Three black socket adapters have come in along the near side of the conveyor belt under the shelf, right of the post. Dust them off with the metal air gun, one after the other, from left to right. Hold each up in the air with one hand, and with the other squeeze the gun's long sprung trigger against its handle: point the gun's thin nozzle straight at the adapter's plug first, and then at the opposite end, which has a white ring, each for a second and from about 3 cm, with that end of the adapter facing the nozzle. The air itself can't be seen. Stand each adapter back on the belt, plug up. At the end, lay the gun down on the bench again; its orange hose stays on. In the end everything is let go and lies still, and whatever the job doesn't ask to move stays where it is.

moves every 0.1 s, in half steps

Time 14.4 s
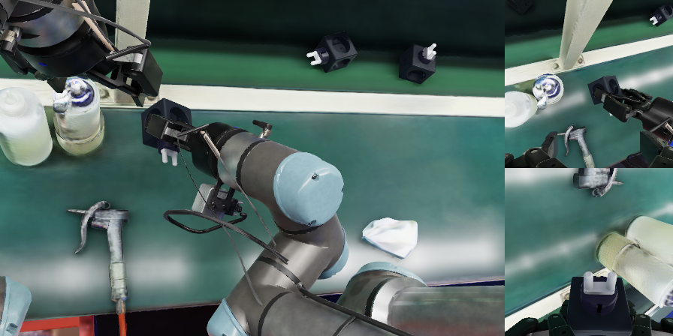C565 R510681332452572551416446497059 L490636318525596508596476484088

L521556431491500504500
L510532459
L504518479
L502508489
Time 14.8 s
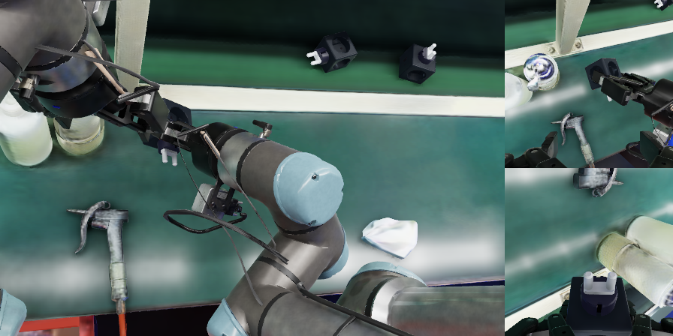C565 R510681332452572551416446497059 L491641311524597505596477484088

L501504496
hold
hold
L502514500500498502500
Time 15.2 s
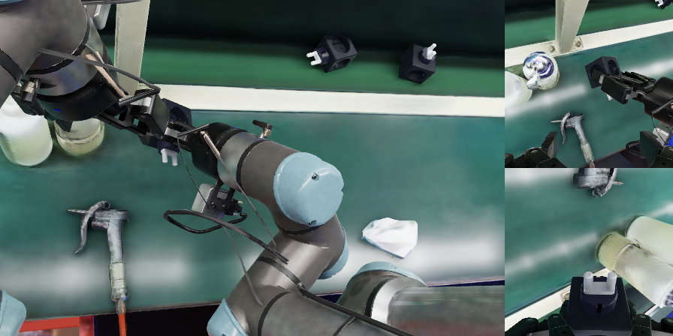C565 R510681332452572551416446497059 L492642311524597505596477484088

L509548494497494505500
L517596484492488512500
L524652467487482517500
L525700444484476524500
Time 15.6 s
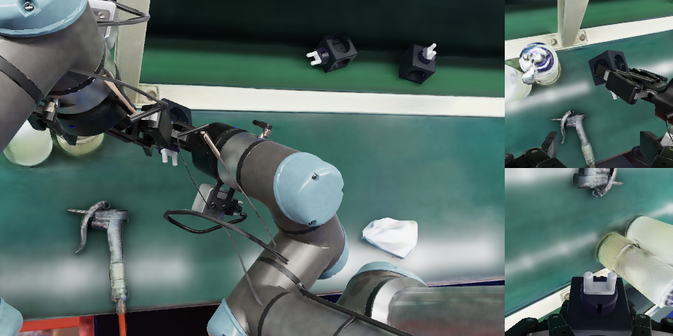C565 R510681332452572551416446497059 L493652309520598503597480489088

L516734419486472529500
L510688431490476522500
L497690417493476524500
L484680409497478523500
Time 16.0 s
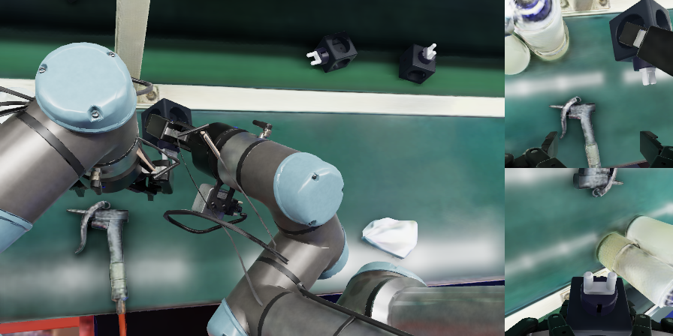C565 R510681332452572551416446497059 L495676300510600500600490500088

L475668409499478523500
L472636422500482520500
L477592446501488514500
L485554466500494508500
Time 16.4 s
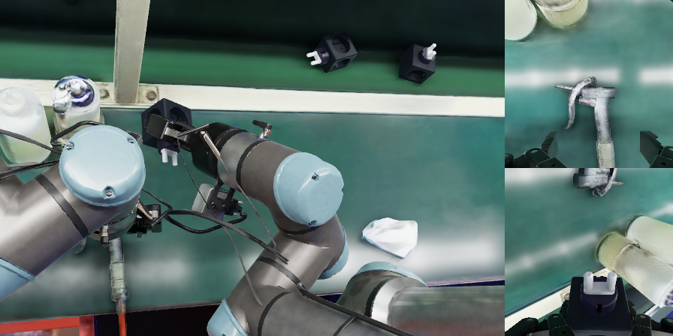C565 R510681332452572551416446497059 L492693291501600500600499508088

L491528484
L496514493
L497506496
hold
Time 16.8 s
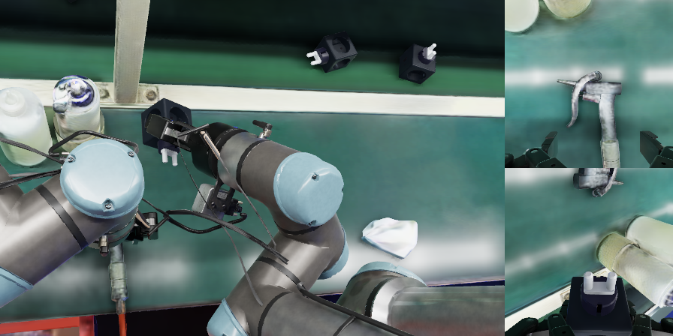C565 R510681332452572551416446497059 L492696289500600500600500509088

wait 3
L503512504
L502538510
L503574516
L498602519
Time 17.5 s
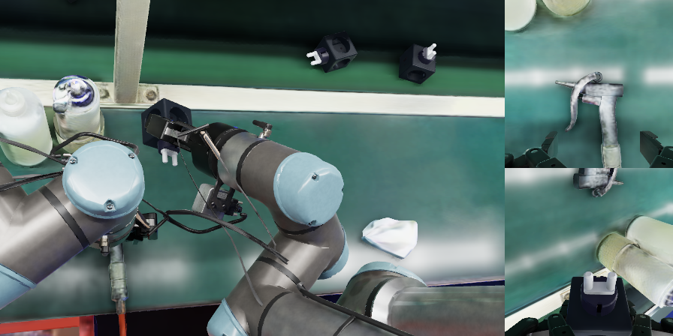C565 R510681332452572551416446497059 L492700290500600500600500508088

L493612516
L490598512
L491568506
L495542503
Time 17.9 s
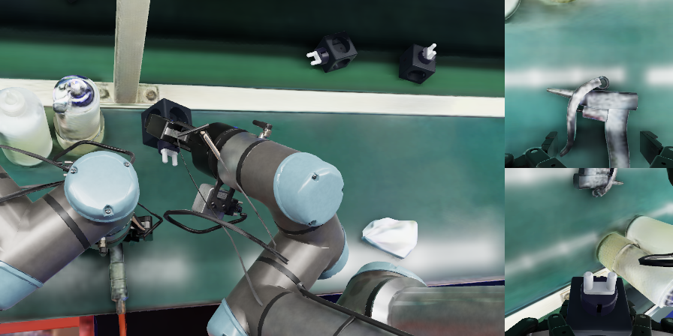C565 R510681332452572551416446497059 L491712291500600500600500508088

L496522501
L498510500
L500504502
hold
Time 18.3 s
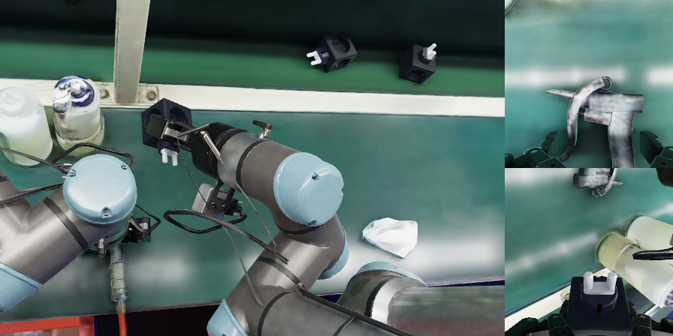C565 R510681332452572551416446497059 L490714292500600500600500508088

hold
L500500500500500500460
L500498500500500500460
L500498500500500500460
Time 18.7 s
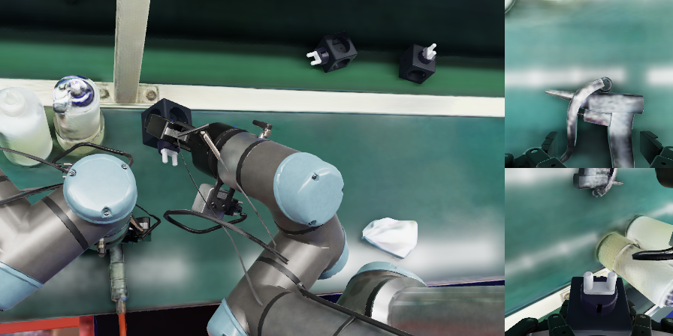C565 R510681332452572551416446497059 L491714292500600500600500509082

hold
L500498500500500500460
L500500500500500500460
L500500500502500500460
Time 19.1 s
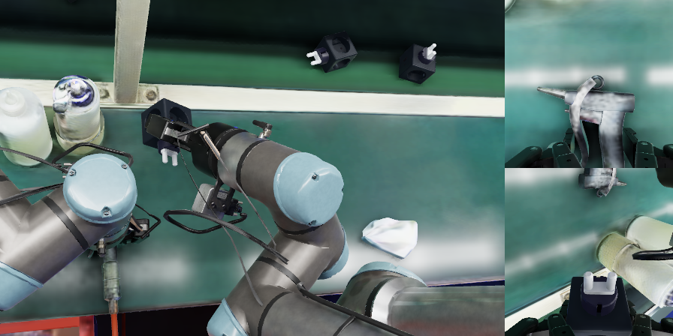C565 R510681332452572551416446497059 L491714292500600499600500509055

L500500500502500500460
L500500500502500500460
hold
hold
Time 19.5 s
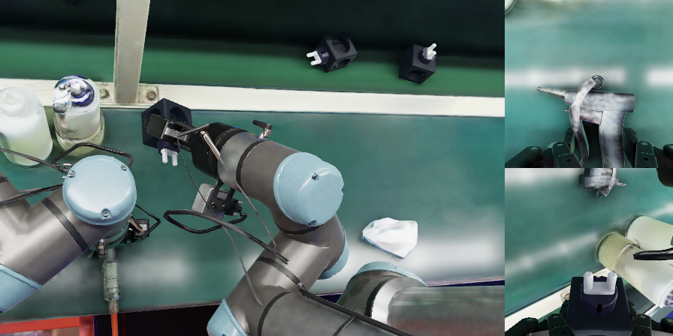C565 R510681332452572551416446497059 L491714292500600500600500509055

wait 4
L500486500
L500470500
L500456500
L502444502
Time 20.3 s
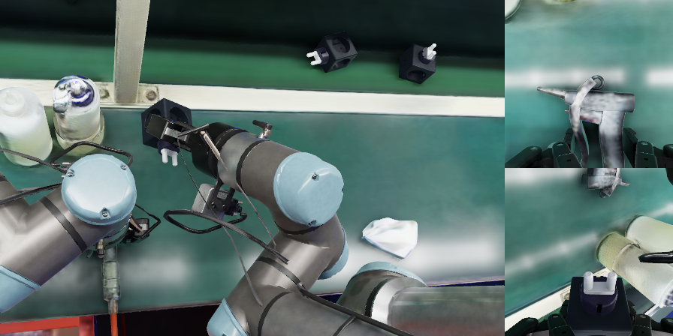C565 R510681332452572551416446497059 L490711292500600500600500509055

L506448501502510498490
L510454500503520495490
L516458499506534491490
L520460496509544486490
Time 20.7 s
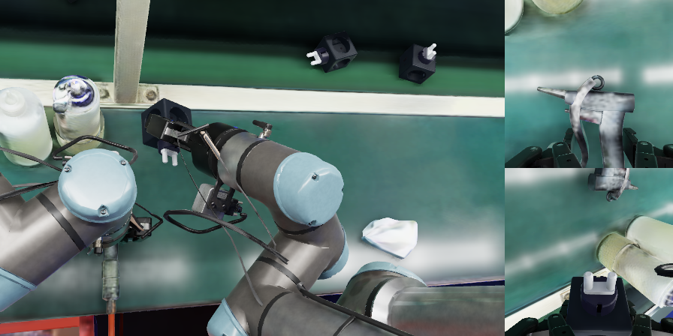C565 R510681332452572551416446497059 L491706291502600502600498501055

L524460495511552483490
L525460495513556483490
L525462495513560483490
L527462494515560483490
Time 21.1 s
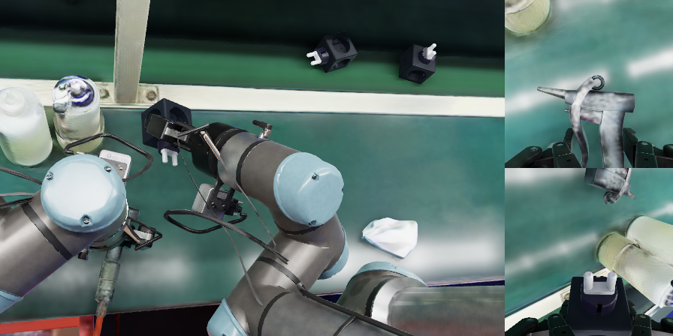C565 R510681332452572551416446497059 L494701291510599505597492479055

L527460494515560483490
L527460494515560483490
L527460494513560483490
L527460494513560483490
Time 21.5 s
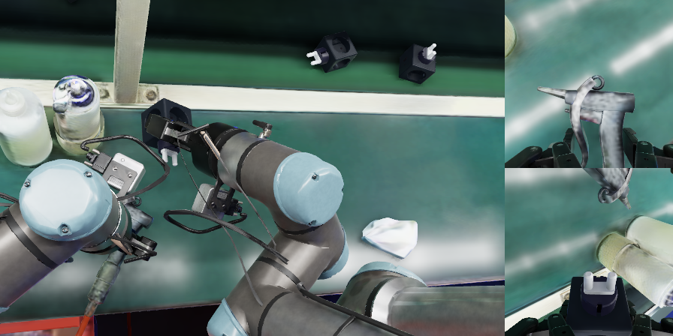C565 R510681332452572551416446497059 L498696290519598508588487454055

L527460494513560483490
L525460495513560483490
L525460495512560481490
L525460495514560481490
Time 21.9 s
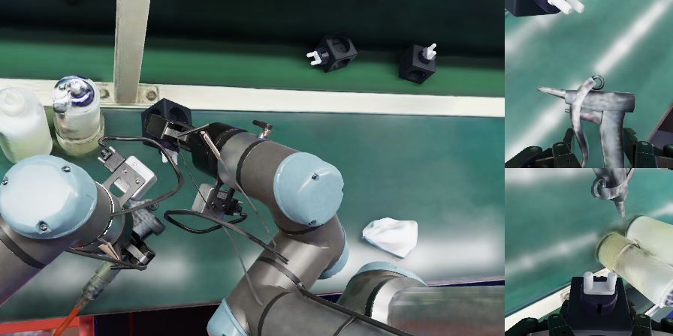C565 R510681332452572551416446497059 L501691290528596507572484433055

L525460493514560481490
L527460492515560483490
L527460492515560483490
L527460492513560483490
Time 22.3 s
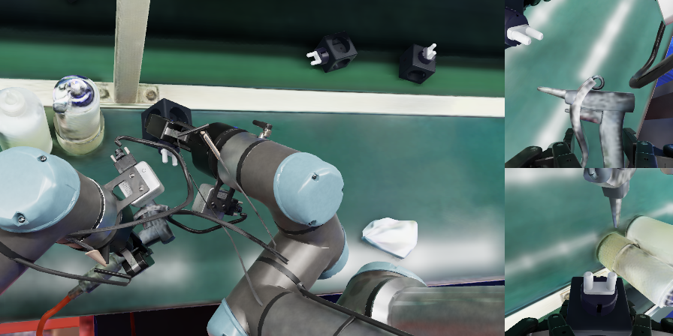C565 R510681332452572551416446497059 L504687288536593505552484416055

L525462495513556483490
L524464497511552483490
L516474499508538488490
L510482500507524493490
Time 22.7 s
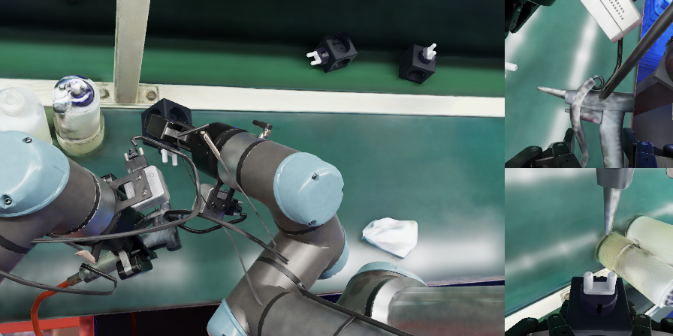C565 R510681332452572551416446497059 L506683288543590500532485406055

L506488501503512495490
L504492501502506498490
L502494502
L502496502
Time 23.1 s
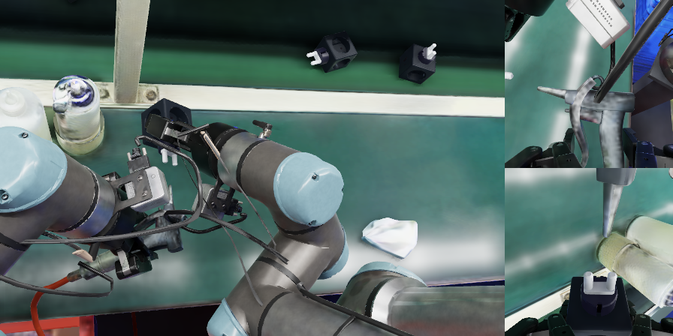C565 R510681332452572551416446497059 L507682288544590500528486405055

hold
hold
hold
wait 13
R501480494493484497490
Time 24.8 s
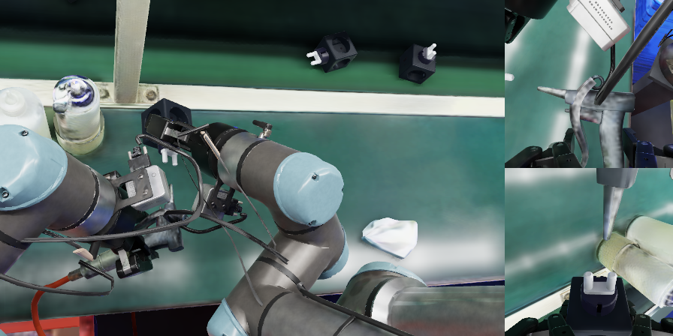C565 R510681332452572551416446497059 L507682288544590500528486405055

R502460489489468494490
R506432470484454493490
R511408453480444492490
R514396430480440494490
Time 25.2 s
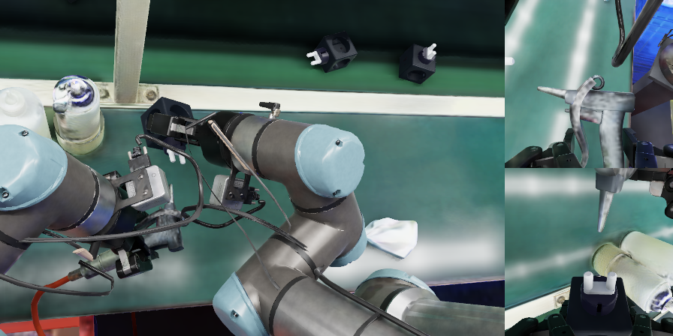C565 R511675330447576538416448486059 L507682288544590500528486405055

R519392412479438496490
R522394398479436498490
R524398389480436500490
R524412395480434502490
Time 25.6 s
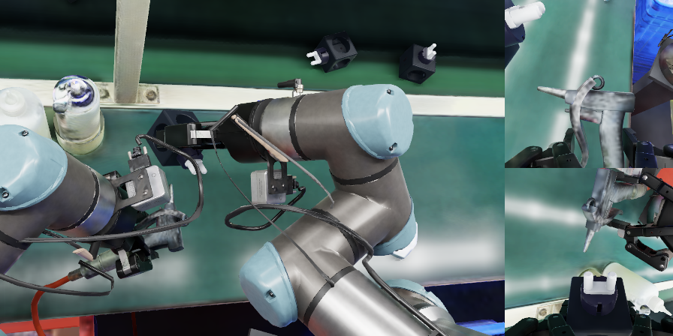C565 R513663318441580516421448468059 L507682288544590500528486405055

R521424402480434504490
R516446429485450505490
R511464453491466504490
R505478474495482503490
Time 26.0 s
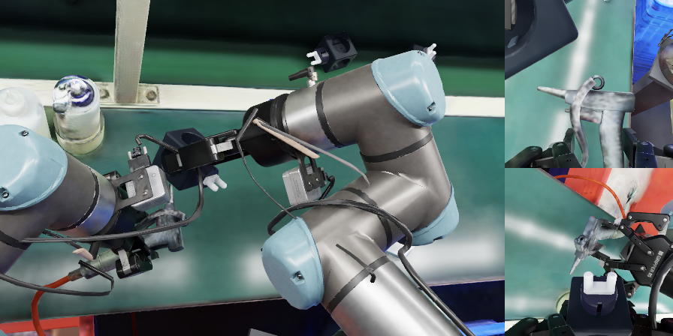C565 R515656309439579497430444455059 L507682288544590500528486405055

R503488487496492503490
R501494494
R502496498
hold
